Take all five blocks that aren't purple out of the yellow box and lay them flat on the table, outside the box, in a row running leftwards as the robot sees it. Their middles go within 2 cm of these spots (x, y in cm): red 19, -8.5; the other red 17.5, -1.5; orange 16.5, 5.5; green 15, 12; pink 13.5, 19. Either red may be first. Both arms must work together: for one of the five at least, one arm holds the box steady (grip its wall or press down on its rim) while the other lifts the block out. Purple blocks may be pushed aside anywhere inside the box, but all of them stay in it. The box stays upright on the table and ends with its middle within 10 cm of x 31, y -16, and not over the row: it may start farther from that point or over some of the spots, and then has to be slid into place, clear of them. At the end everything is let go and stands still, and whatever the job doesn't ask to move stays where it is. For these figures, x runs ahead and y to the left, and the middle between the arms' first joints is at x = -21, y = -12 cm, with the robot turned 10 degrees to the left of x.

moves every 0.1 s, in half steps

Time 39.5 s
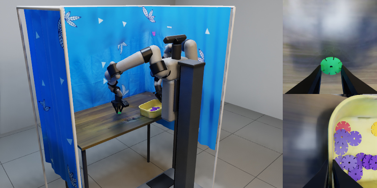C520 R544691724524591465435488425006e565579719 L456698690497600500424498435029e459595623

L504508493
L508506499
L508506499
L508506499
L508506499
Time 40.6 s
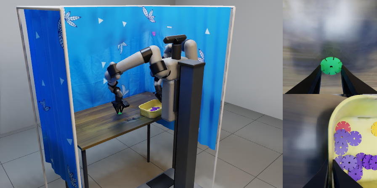C520 R544691724524591465435488425006e565579719 L458698690499600500423499437029e459596623

L500524500
L500524497
L498516499
L496510502
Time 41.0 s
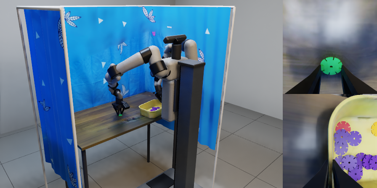C520 R544691724524591465435488425006e565579719 L459702690500600500422499437029e460598624

L494506501502498501516
L496502499502498501517
L496500499500498500511
L494500498
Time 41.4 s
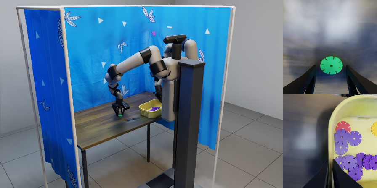C520 R544691724524591465435488425006e565579719 L459703690500600500422500437045e460598624

L497486500
L494474501
L494472498
L494468501500500503509
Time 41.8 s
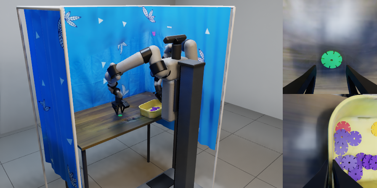C520 R544691724524591465435488425006e565579719 L458699691501600501423501436046e459596623

L497468497497500503509
L495466496497500503505
L495466496
L494466495
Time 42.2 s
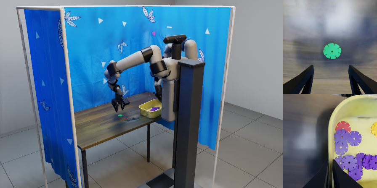C520 R544691724524591465435488425006e565579719 L458693691500600501423501436053e459592622

L497466495
L497466495
L497466495
L494466495
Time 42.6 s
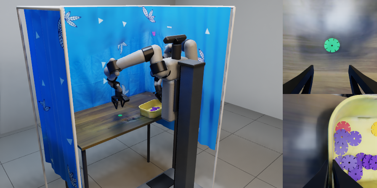C520 R544691724524591465435488425006e565579719 L458687691500600501423501436053e459589620

L497466495
L497466495
L497466495
L497470495
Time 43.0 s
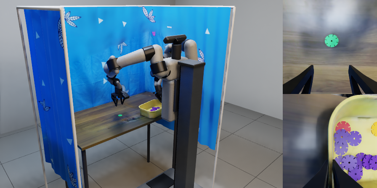C520 R544691724524591465435488425006e565579719 L458681691500600501423501436053e459585619

L497482495
L499494494
L498498493
L499498494
L499498494
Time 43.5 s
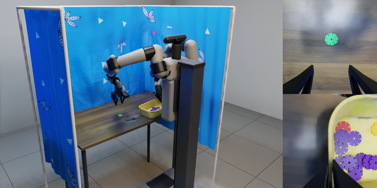C520 R544691724524591465435488425006e565579719 L458680691500600501423500436053e459584619

L499498494
L498498496
hold
hold
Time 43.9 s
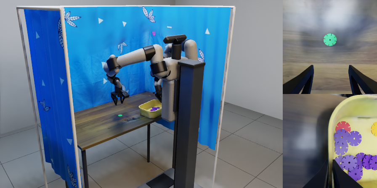C520 R544691724524591465435488425006e565579719 L458680690499600500423500436053e459584619

hold
hold
R500500500500500500540
R500500500500500500540
R500500500500500500540
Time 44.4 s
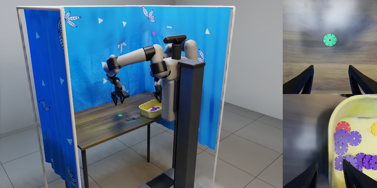C520 R544691724524591465435488425043e565579719 L458680690499600500423500436053e459584619

R500500500500500500523
R500500500500500500511
hold
hold
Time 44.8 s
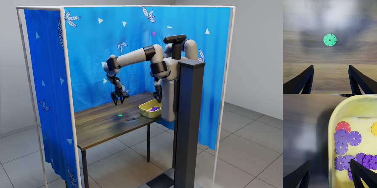C520 R544691724524591465435488425059e565578719 L458680690499600500423500436053e459584619

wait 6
R499494507503500500500e503494500
R497480523512502502500e510478498
R496458546520504504500e521454494
R491428571532506508500e534430487
R489406589542508511500e546412478
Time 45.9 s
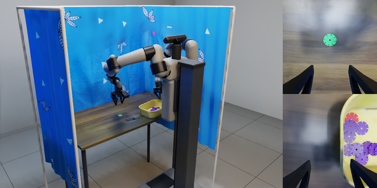C520 R544682733521595478433498426059e570569717 L458680690499600500423500436053e459584619

R485382591547512512500e558402467
R483360590551514513500e569398453
R484342580554516516500e581398439
R488328568556518520500e589404426
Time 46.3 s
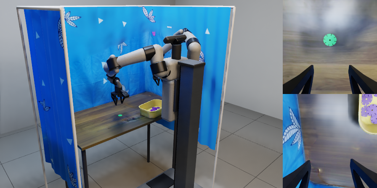C520 R542655749513599511426517435059e583550707 L458680690499600500423500436053e459584619

R492322551553520520500e594416414
R497320532552522519500e595434409
R500326513549522519500e596452408
R505340494543520520500e593468408
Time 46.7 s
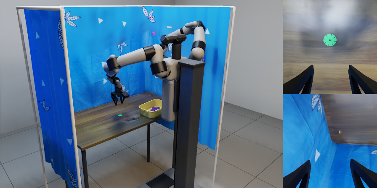C520 R542622755505590543415527455059e601538691 L458680690499600500423500436053e459584619

R510358482538520520500e585484415
R512380473532516518500e574496426
R510402472524512515500e561504441
R509430476517510511500e544508459
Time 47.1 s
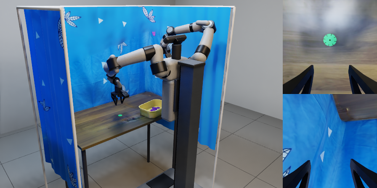C520 R544600750502580560408525469059e615536677 L458680690499600500423500436053e459584619

R504458485512506507500e526506475
R501484493505502504500e512502489
R500494497
hold
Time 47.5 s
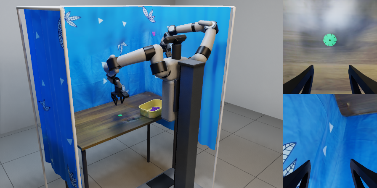C520 R544597749501578562407524471059e617537674 L458680690499600500423500436053e459584619

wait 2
L508500506e500500503
L528502523504500498500e501504511
L557506544507498498500e504508521
L590508563510498498500e507512536
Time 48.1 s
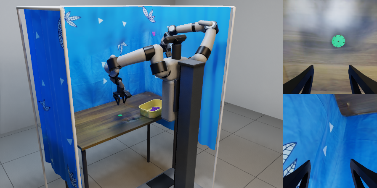C520 R544596749501578562407524472059e618537674 L464681695500600502424501435053e460585621

L616508569508498496500e509514546
L632506566507496495500e513514554
L642504557505496497500e516514557
L649502542503496497500e519514559
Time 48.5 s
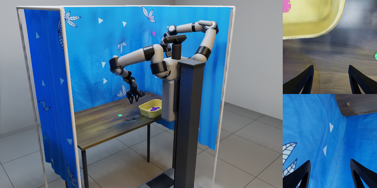C520 R545596749501578562407524472059e618537674 L490683706502600506427505432053e462587630

L650500525498494496500e522514559
L640500509495494496500e524512556
L627498493491494498500e525510551
L609498483490494500500e525508546
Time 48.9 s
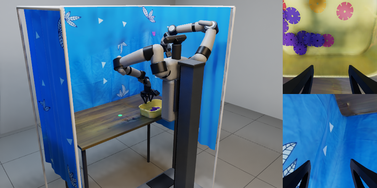C520 R544596749501578562407524472059e618537674 L517683706504600501431503428053e466589640

L589496480492496501500e521506538
L565498481494498501500e517504527
L539498488e510500516
L515498497e505500507
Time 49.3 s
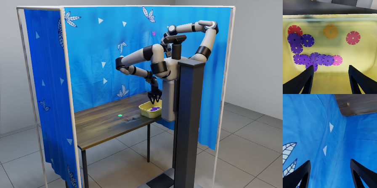C520 R544596749501578562407524472059e618537674 L528683702504600497432500427053e469590645

hold
hold
L500498503
L500498503
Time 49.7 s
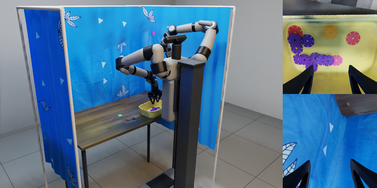C520 R544596749501578562407524472059e618537674 L528683702504600497432500427053e469590645

L500500503
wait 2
L506510499498498499500
L511520493
L517524488
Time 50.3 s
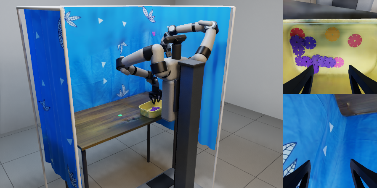C520 R544596749501578562407524472059e618537674 L530684701504600496432500427053e470591646

L517530485497500497500
L515528491
L509520495498500499500
L511522493498500496500
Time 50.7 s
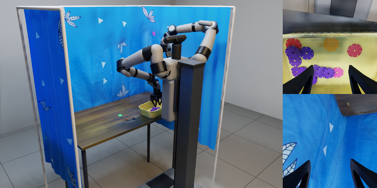C520 R544596749501578562407524472059e618537674 L533688699504600494432499427053e471594647

L511528496
L512534492
L515532491498500496500
L514530496
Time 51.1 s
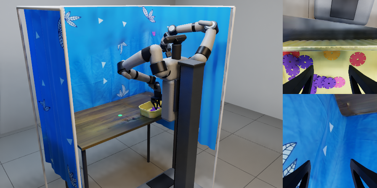C520 R544596749501578562407524472059e618537674 L534693697506600493432499427053e472598648

L511524496
L509526495
L506530499
L504536498
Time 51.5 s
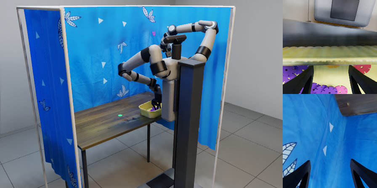C520 R544596749501578562407524472059e618537674 L535698697506600492432498427053e473601649

L507526498
L506520499
L503520503
L500520500
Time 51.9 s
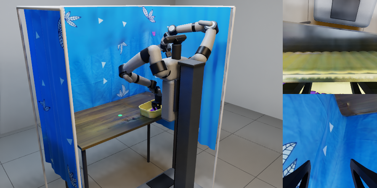C520 R544596749501578562407524472059e618537674 L536702696506600492432498427053e473604649

L503514500
L504506501500500497471
L503506500500500497471
L500506500501500498483
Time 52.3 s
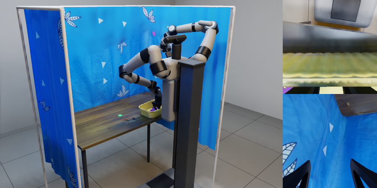C520 R544596749501578562407524472059e618537674 L536702697506600493432499427030e474604650

L500506500501500498494
L500506500501500498494
L500506500501500498494
L500496500500500500504
L501488498
L501476498
L498470499
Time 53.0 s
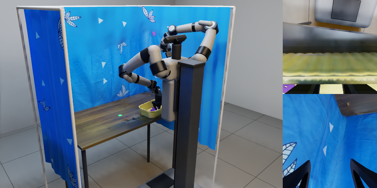C520 R544596749501578562407524472059e618537674 L537700696507600493432500427030e473603649

L498466499
L496464502
L494466501
L494476501
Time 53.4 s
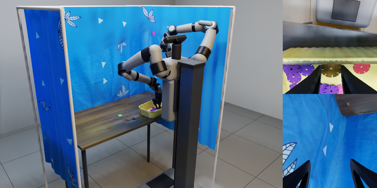C520 R544596749501578562407524472059e618537674 L537695697507600493432500427030e472599649

L496476499
L497470497
L499464502
L496466502
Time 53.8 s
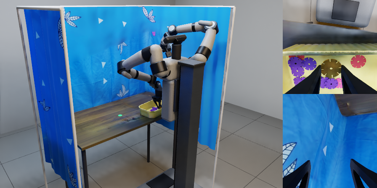C520 R544596749501578562407524472059e618537674 L537690697507600493432500427030e471597648

L496466499
L497466497
L496464499
L494470501
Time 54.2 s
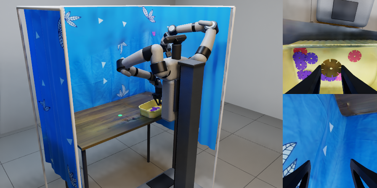C520 R544596749501578562407524472059e618537674 L537684697507600493432500427030e470593647

L496472499
L497470497
L498464499
L497464500
